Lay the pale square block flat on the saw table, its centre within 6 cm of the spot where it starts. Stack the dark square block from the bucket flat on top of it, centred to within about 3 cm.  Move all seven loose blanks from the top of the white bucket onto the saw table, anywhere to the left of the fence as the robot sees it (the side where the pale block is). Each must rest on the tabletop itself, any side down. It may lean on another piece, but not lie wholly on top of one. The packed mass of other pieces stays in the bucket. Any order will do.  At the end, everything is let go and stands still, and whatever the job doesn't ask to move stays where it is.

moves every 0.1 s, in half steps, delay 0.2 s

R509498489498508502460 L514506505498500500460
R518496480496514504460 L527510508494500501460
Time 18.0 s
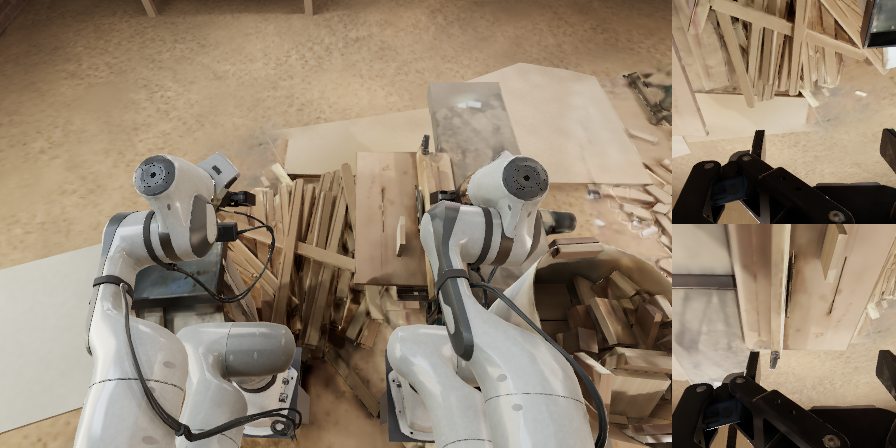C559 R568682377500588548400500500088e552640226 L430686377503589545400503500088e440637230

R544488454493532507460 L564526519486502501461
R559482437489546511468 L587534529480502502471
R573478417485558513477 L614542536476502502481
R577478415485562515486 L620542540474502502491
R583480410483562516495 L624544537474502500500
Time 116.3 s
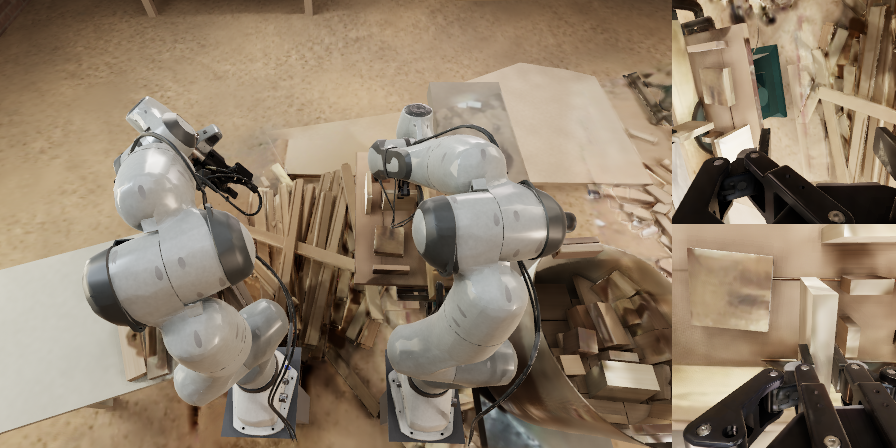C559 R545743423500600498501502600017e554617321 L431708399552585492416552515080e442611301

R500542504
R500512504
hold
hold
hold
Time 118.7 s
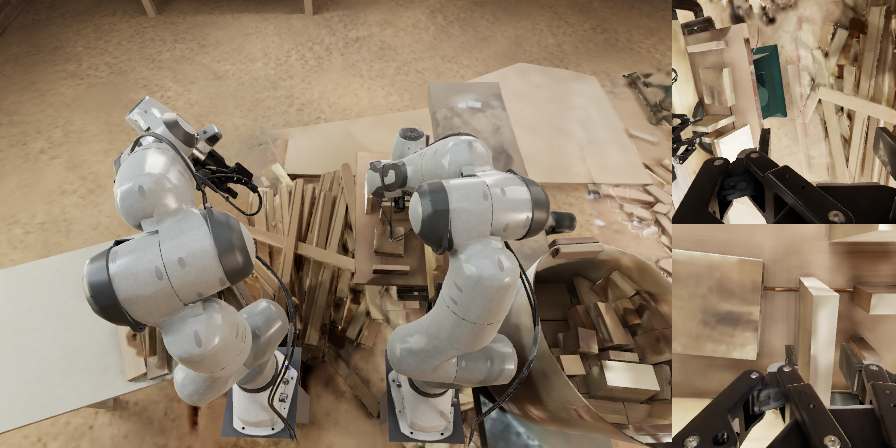C559 R545760424500600500501500600038e555623331 L431708399552585492416552515080e442611301

hold
R500482500
R500466500
R500422496
R497394494
R497376494498500502540
R498382496498500502540
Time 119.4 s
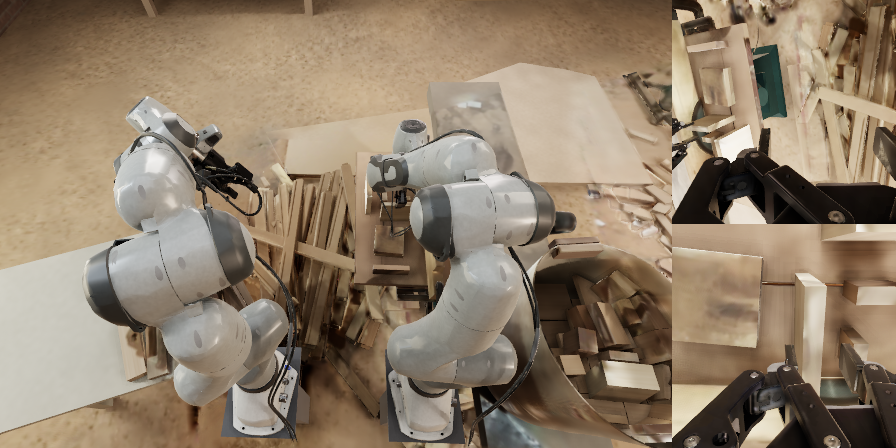C559 R545750425501600500501500600038e554620326 L431708399552585492416552515080e442611301

R498420498498500502539
R498452496498500502531
R498486496500500502522
R498496498500500500514
R498500498500500500505
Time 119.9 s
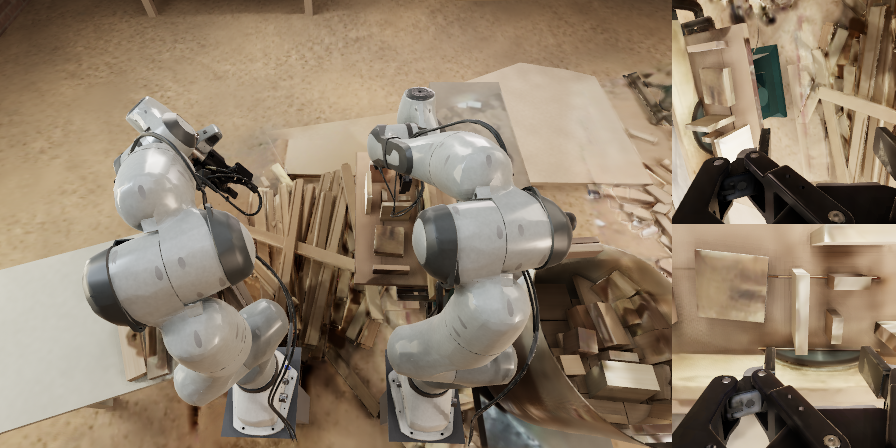C559 R545728424500600500501500600071e554615315 L431708399552585492416552515080e442611301

hold
hold
hold
hold
hold
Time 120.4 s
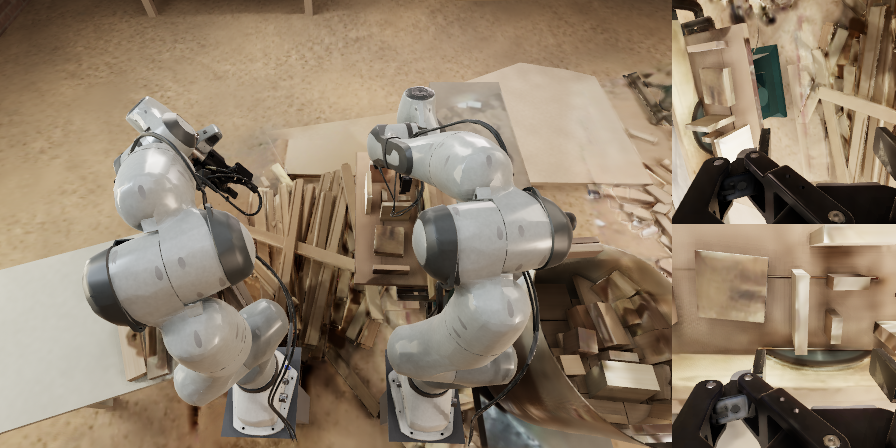C559 R545728424500600500501500600080e554615314 L431708399552585492416552515080e442611301

hold
hold
hold
hold
hold
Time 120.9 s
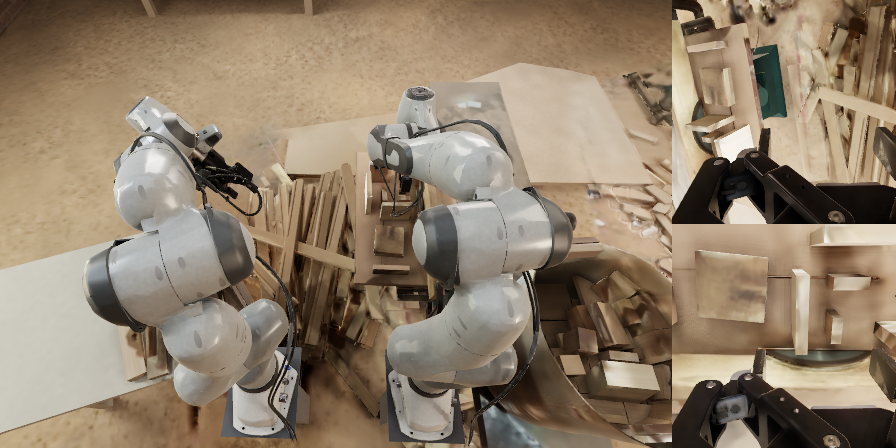C559 R545728424500600500501500600080e554615314 L431708399552585492416552515080e442611301

hold
hold
hold
hold
hold
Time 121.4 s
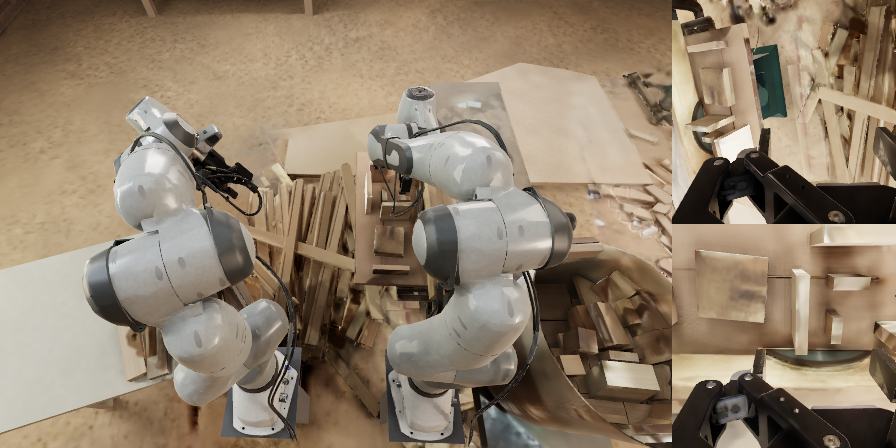C559 R545728424500600500501500600080e554615314 L431708399552585492416552515080e442611301

done
